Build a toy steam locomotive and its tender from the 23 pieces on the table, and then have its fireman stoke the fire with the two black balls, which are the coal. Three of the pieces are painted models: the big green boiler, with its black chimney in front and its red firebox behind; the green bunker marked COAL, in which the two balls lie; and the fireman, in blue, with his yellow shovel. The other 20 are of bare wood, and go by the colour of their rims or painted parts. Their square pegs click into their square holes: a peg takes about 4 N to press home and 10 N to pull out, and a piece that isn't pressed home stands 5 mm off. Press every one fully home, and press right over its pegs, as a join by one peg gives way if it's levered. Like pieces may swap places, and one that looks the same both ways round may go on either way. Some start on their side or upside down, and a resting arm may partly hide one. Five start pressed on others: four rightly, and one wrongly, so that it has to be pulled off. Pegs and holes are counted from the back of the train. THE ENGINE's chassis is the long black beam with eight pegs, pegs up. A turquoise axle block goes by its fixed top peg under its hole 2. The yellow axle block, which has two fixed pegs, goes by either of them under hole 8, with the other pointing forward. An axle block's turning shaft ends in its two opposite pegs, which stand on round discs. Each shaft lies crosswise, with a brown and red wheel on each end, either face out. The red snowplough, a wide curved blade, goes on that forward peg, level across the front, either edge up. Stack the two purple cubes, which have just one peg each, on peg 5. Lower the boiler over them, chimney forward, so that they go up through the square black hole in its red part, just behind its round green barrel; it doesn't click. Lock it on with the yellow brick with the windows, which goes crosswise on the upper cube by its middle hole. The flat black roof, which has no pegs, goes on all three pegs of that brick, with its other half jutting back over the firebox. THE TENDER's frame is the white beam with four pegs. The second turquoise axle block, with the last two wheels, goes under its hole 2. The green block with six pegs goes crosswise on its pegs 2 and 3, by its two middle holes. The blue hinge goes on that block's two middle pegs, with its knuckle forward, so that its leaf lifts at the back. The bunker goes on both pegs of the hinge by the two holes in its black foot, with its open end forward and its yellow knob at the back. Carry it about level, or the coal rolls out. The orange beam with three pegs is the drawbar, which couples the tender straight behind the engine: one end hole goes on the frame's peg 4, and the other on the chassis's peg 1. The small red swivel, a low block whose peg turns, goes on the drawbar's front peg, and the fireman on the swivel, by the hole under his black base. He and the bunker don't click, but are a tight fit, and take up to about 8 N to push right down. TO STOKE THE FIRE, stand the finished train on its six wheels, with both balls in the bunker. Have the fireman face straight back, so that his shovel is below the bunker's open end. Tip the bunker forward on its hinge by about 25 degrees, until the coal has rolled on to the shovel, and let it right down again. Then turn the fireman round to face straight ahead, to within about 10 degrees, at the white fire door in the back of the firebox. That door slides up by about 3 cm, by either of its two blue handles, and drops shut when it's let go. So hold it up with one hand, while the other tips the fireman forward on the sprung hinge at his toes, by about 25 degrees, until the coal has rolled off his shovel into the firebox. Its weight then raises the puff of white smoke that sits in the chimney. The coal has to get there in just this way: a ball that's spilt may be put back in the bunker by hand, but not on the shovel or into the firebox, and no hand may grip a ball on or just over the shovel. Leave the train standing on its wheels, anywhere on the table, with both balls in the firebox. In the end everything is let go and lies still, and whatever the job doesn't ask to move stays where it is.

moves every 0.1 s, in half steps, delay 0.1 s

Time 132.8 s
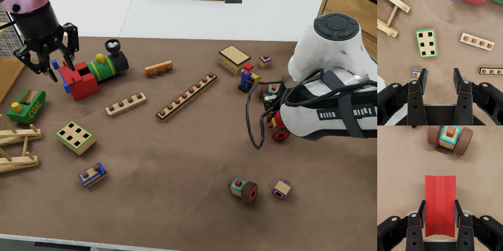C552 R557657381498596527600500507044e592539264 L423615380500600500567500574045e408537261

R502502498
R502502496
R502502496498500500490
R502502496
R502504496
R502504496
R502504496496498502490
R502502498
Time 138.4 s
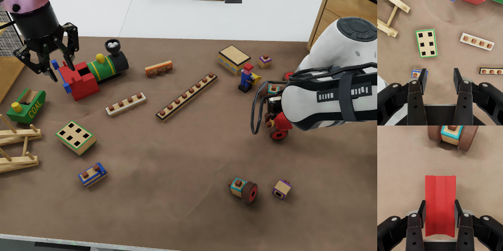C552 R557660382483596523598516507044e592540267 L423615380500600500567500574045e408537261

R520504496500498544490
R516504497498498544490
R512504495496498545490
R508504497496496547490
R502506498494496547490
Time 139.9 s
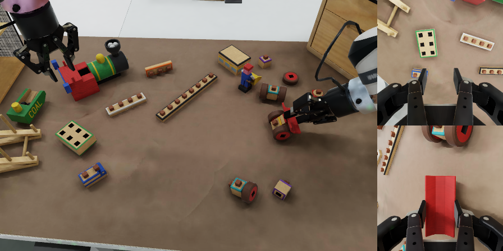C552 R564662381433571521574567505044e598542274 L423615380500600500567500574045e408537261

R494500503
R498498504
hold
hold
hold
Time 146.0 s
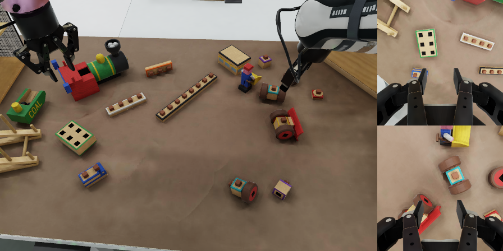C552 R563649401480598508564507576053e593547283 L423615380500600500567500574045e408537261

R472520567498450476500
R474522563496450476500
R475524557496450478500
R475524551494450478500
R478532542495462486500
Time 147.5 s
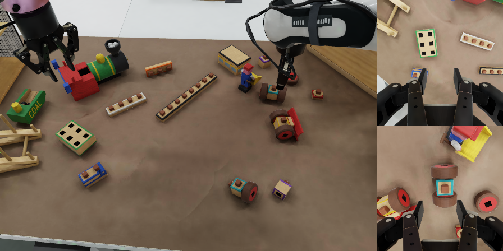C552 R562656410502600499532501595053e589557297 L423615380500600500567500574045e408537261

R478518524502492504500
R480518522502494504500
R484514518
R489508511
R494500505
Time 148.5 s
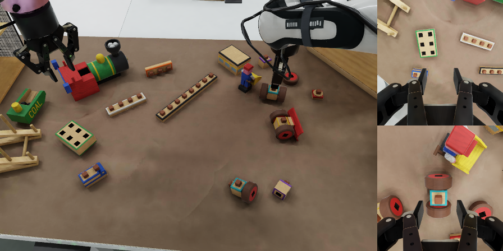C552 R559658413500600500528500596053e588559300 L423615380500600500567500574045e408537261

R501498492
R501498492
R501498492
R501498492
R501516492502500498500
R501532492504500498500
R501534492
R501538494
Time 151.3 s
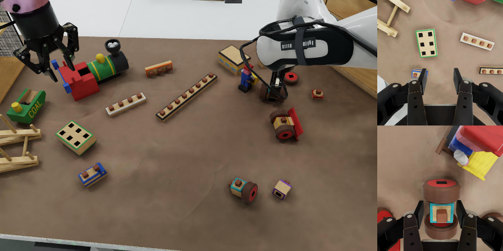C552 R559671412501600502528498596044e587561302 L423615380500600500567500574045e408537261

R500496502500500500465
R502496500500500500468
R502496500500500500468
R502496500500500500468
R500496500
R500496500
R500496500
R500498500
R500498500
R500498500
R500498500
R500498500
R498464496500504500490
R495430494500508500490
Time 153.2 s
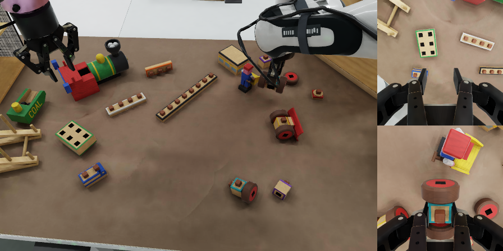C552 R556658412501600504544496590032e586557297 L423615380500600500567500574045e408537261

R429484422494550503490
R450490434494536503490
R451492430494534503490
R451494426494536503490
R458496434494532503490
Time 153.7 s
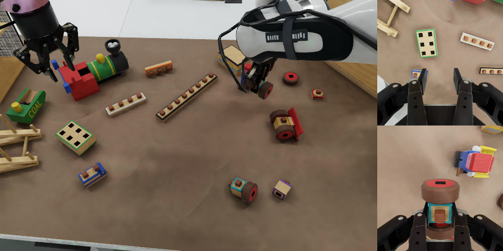C552 R543655404501600504566497575032e583554293 L423615380500600500567500574045e408537261

R447498427494534503490
R441500423494538503490
R449502430494534503490
R445504427494536503490
R443506425494540503490
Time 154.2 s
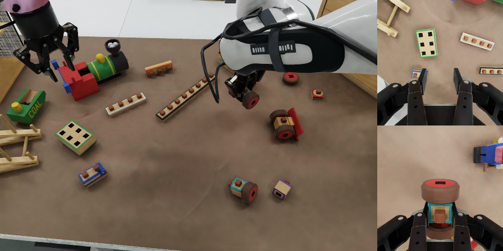C552 R532655395501600503580497559032e580552288 L423615380500600500567500574045e408537261

R454506434494534503490
R449510430494536503490
R445514429494540503490
R443522429494548503490
R443526431494548505490
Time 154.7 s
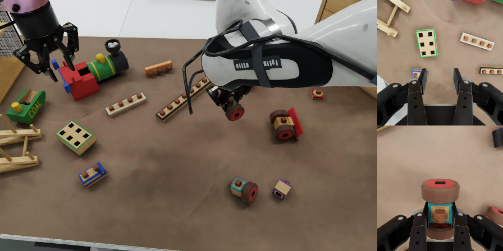C552 R521656386502600502592497539032e577550285 L423615380500600500567500574045e408537261

R461520447494536505490
R472526458496534504490
R479530468496534504490
R483532471497532506490
R486536477497524506490
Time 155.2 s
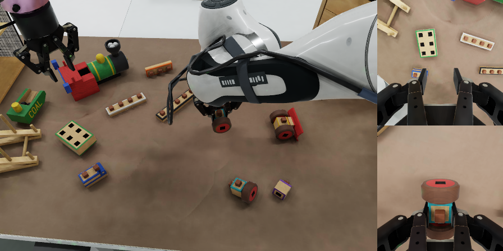C552 R515659379503600501599497517032e575550284 L423615380500600500567500574045e408537261

R490536483497514506490
R493536487496508504490
R493534491496504504490
R493534491496504504490
R491534491496502504490
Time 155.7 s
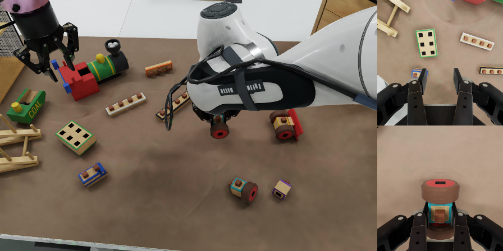C552 R514663378502600501599497510032e574551284 L423615380500600500567500574045e408537261

R493532491
R493526491
R493520491
R493516491
R493512491
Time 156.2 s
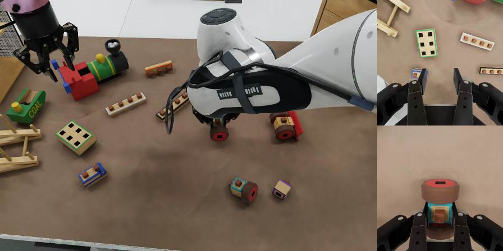C552 R514666377502600500600498510032e574552285 L423615380500600500567500574045e408537261

R493512493
R495508494
R498504498
hold
hold
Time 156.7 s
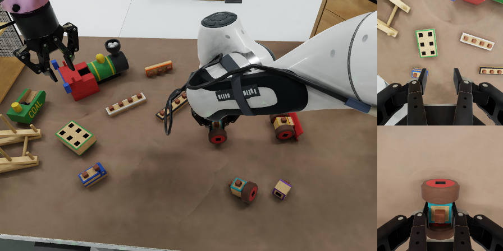C552 R513668376501600499600499508032e573552285 L423615380500600500567500574045e408537261

hold
hold
hold
hold
R500502500
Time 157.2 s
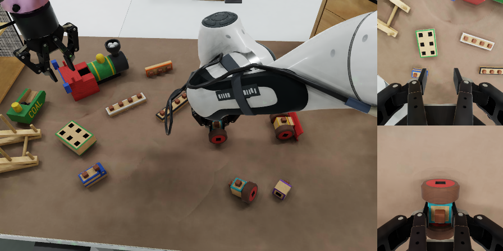C552 R513668376501600499600500509032e573552285 L423615380500600500567500574045e408537261

R500504500502500500490
R500508500
R500512500
R500512500
R500512500
R502512500
R502510500
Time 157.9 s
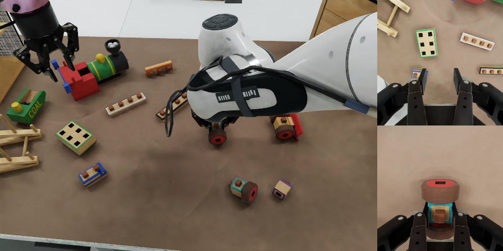C552 R513669377500600500600500509032e573552285 L423615380500600500567500574045e408537261

R502510500
R502510500
R502508500
R502508500
R502506500
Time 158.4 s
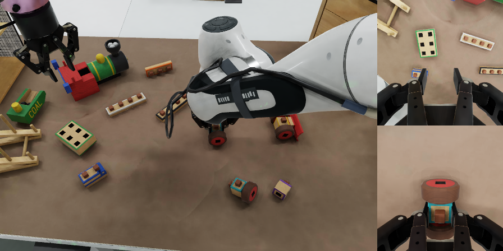C552 R513670376500600500600500509032e573552286 L423615380500600500567500574045e408537261

R502504500
R502504500
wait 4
R502502502502500500514
R502502502502500500514
R502502502502500500514
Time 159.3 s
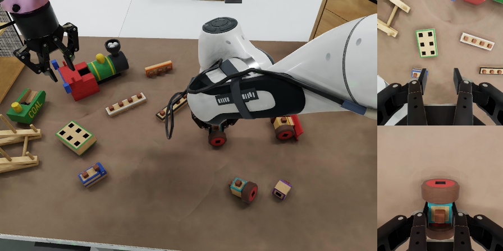C552 R513671376500600500600500509034e572552286 L423615380500600500567500574045e408537261

R504502500502500500509
hold
R502496500
R502496502
R502494500
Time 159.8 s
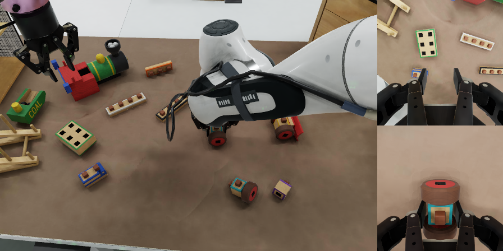C552 R513672376500600500600500509045e573552286 L423615380500600500567500574045e408537261

R502494500
R500494500
R500494500
R500496500
hold
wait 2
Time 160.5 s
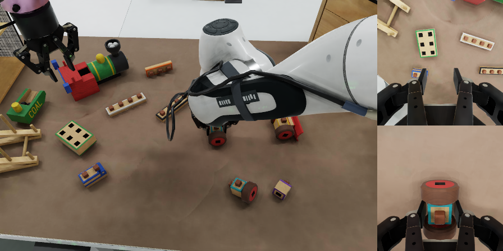C552 R513671377500600501600500509045e573552285 L423615380500600500567500574045e408537261

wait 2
R502460498
R502420498
R507404485502488504528
R509402471505476508528
R519424444507462511527
R530448417509454513513
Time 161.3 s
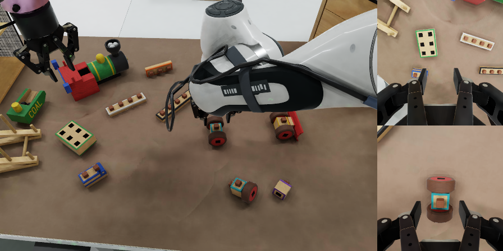C552 R513659377498600505599501515067e576548280 L423615380500600500567500574045e408537261

R537470400509454515500
R538480390511456515500
R535484400509464515500
R535486400509464515500
R537488400511464515500
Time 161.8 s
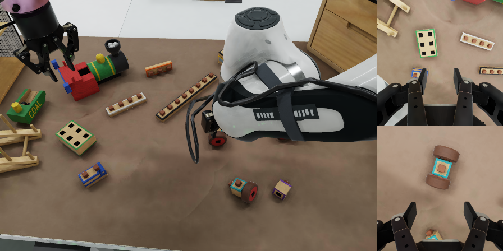C552 R518653362491599510592504539073e585540264 L423615380500600500567500574045e408537261

R536490406511466513500
R535490404513466513500
R535490402515464513500
R530490411515466513500
R530492409517464514500
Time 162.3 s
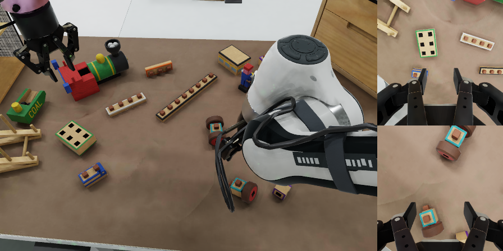C552 R524652347484598514581505558073e594537248 L423615380500600500567500574045e408537261

R526494415519464514500
R524494430517468512500
R520496438519466512500
R515496450519466512500
R510496461517470512500
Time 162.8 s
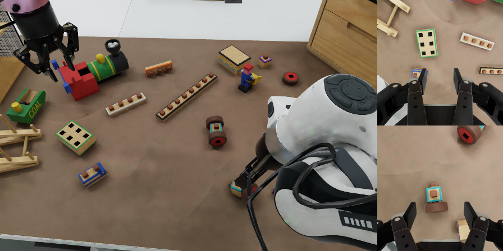C552 R529653333476595519568502573073e603538234 L423615380500600500567500574045e408537261

R508504475511478509500
R503508488507486507500
R498510496505492506500
R494512503503496506500
R492514505503496506500
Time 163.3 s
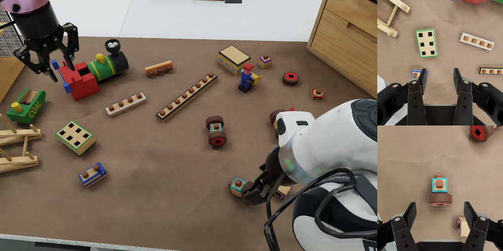C552 R531655328472593522560499580073e608539230 L423615380500600500567500574045e408537261

R493516507503496506500
R493516509
R493512509
R493508511
R491502511
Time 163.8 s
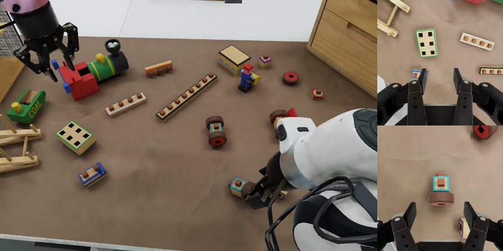C552 R531658328471593523559499581073e608538231 L423615380500600500567500574045e408537261

R491500513
R491500511
R491500511
R493500511
R495500509
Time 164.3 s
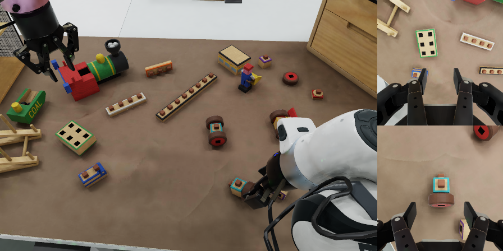C552 R531658328470592523559499581073e608538232 L423615380500600500567500574045e408537261

R495498509
R495496507
R496496504
hold
hold
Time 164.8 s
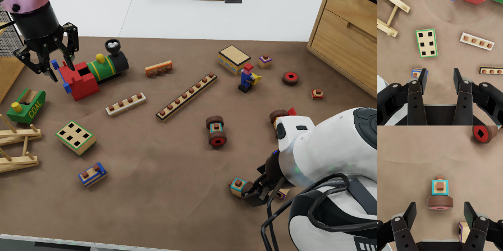C552 R530658329469592523558499581073e607538233 L423615380500600500567500574045e408537261

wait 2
R500518498
R500534498
R500536500
R502542500
R502542500
R502538498
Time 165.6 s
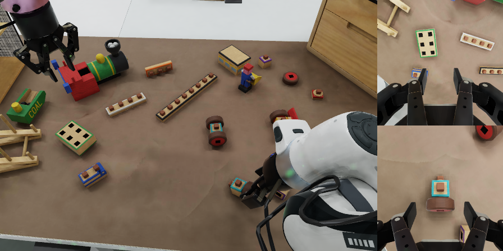C552 R530662329469592522558500581073e605537237 L423615380500600500567500574045e408537261

R504534496
R504530496
R506522495
R506520495
R506518495
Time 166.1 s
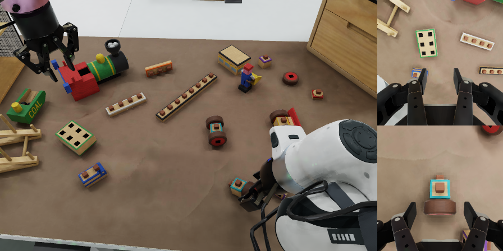C552 R529667330469593522558500581073e601537243 L423615380500600500567500574045e408537261

R505518493
R505518493
R505514493
R505510493
R505506493
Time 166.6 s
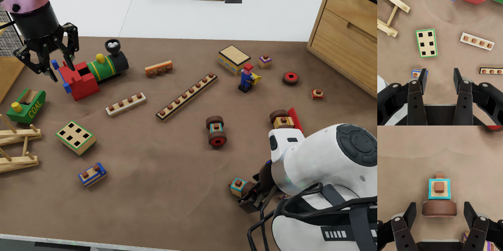C552 R529670330469593522558500581073e600537246 L423615380500600500567500574045e408537261

R505502493
R505502493
R503500494
R502498496
R500496498
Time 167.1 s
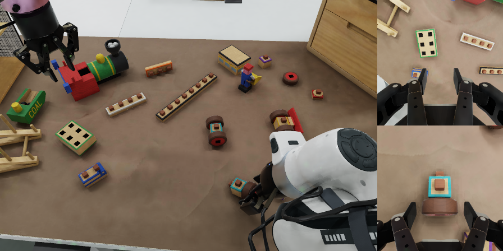C552 R530671329469592522558500581073e599537246 L423615380500600500567500574045e408537261

R500496498500500500460
R500496498500500500460
R500496498500500500460
R500496498500500500460
R500496498500500500460
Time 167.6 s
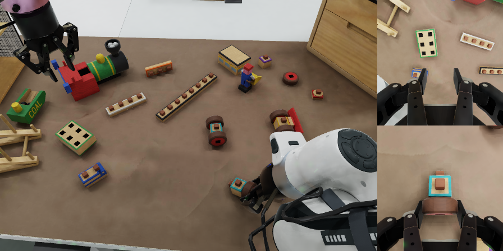C552 R530671329469592523558500581052e600537246 L423615380500600500567500574045e408537261

R500496498498500500460
R500498498498500500460
hold
hold
hold
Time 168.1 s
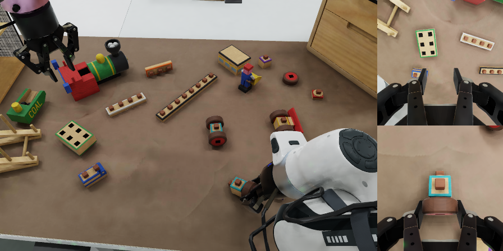C552 R530670329469592523558499581052e600537245 L423615380500600500567500574045e408537261

hold
hold
hold
hold
hold
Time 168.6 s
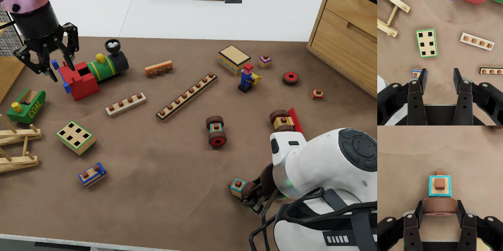C552 R530670329469593522558500581052e600537245 L423615380500600500567500574045e408537261

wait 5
R503464508502500496490
R505428512501498494490
R513416529502492480490
R522420542503486470490
R534438561504484461490
R537458575504484457490
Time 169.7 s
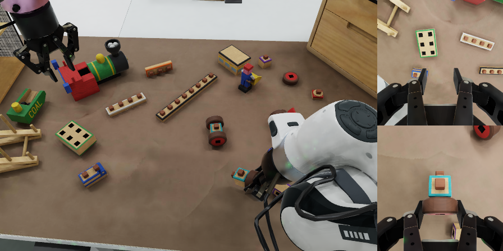C552 R532660332476595520554495584052e602537237 L423615380500600500567500574045e408537261

R528478568501488464490
R525490576499488466490
R524496582497488468490
R524500590497486466490
R525502598497486468490
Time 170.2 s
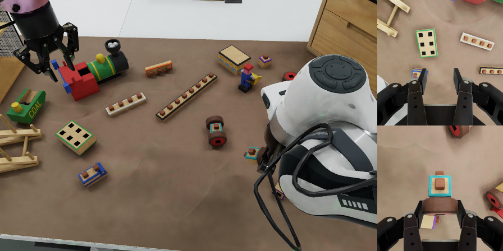C552 R541652344495598520545484588052e598537238 L423615380500600500567500574045e408537261

R526504602495484468490
R526504604495484468490
R526506606495482468490
R524508608495482470490
R522510608493482470490
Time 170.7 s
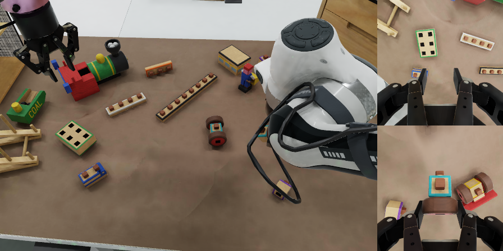C552 R549649360512598519536478591052e593537250 L423615380500600500567500574045e408537261

R522512610493484472490
R524512612493484472490
R524514612493484472490
R524514612491484473490
R524516612491484473490
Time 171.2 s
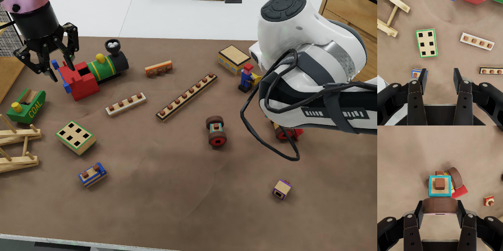C552 R557647376526595516526476594052e589540264 L423615380500600500567500574045e408537261

R523518614491484473490
R525520614491484473490
R523520616491482471490
R523522616491482471490
R523522616491484471490
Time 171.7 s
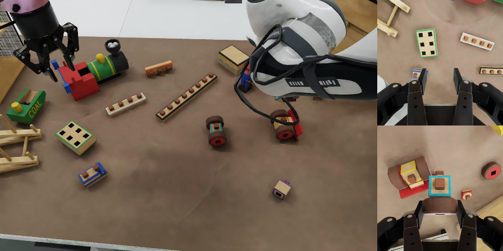C552 R565646392540590514516478596052e585545279 L423615380500600500567500574045e408537261

R521524617489484471490
R521524617489484471490
R519526619487482469490
R519528621487482467490
R514528613487484467490
